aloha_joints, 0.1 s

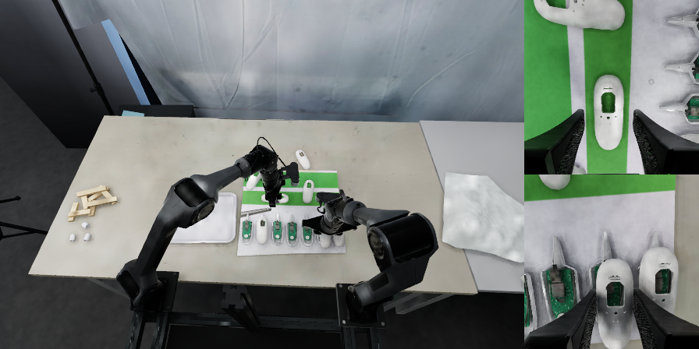R joints 21 92 -30 -4 26 26, 220 -225 31, 15 -1 -99, -3 -100 0, 36. L joints -44 136 -109 -9 61 51, 346 -61 41, 2 -17 -98, -100 0 -2, 52. Camera -164 -47 931, 55 4 -83, 5 -100 -1
[-0.777, 2.370, -1.895, -0.161, 1.067, 0.898, 0.52, 0.366, 1.607, -0.522, -0.072, 0.454, 0.457, 0.37]

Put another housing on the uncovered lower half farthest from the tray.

[-0.777, 2.370, -1.895, -0.161, 1.067, 0.898, 0.53, 0.374, 1.624, -0.545, -0.077, 0.442, 0.462, 0.31]
